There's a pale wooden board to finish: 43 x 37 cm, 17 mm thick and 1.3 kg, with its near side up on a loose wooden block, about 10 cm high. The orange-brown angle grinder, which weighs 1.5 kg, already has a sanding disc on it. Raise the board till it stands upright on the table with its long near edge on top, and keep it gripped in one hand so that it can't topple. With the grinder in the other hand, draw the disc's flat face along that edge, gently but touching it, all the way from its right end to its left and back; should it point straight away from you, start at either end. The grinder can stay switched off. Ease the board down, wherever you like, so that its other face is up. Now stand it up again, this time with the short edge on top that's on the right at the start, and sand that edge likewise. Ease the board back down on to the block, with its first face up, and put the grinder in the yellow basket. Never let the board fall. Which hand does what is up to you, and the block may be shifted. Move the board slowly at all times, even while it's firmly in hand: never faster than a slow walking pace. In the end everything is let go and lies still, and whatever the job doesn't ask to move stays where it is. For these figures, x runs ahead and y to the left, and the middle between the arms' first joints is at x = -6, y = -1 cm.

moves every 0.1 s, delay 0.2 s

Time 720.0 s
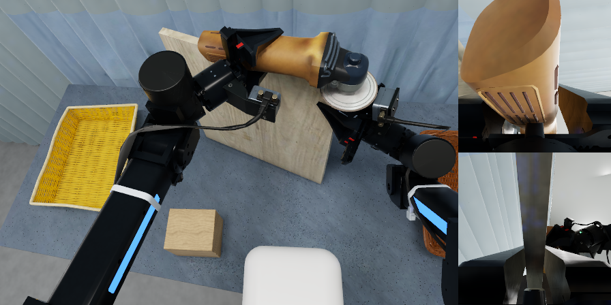C562 R515632334418467546451500413017 L498603344582501558507401491049

L500504500
L500504501
L501503501
L500503500
L500503500
L500503501
L500503500
L500503500
L500503500
L500503500
L500502500
L500502500
L500502500
L500502500
L500502500
hold
L494502504
L488502508
L476502515
L466501522
R503500501 L451501529501497501490
R504500501 L442500534501496501490
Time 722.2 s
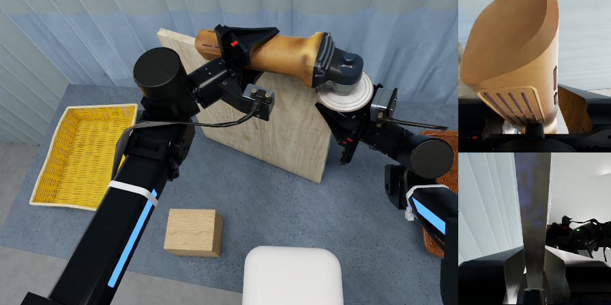C562 R514632333417467546452500412017 L494603346584501554507401492050

R503500500 L438500533501495501490
R503501500 L439500530501494501490
R503501500 L440500526501493501490
R503500500 L441500524501492500490
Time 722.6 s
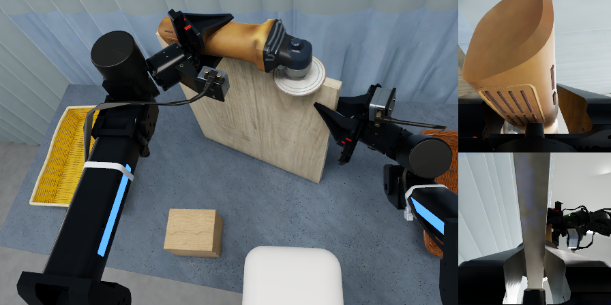C562 R513632333417467546452499412017 L474603358581502558508401492049

R504500500 L440500522501491500490
R504501500 L438499522501490500490
R505500501 L436499522501488500490
R505500501 L436499521501487500490
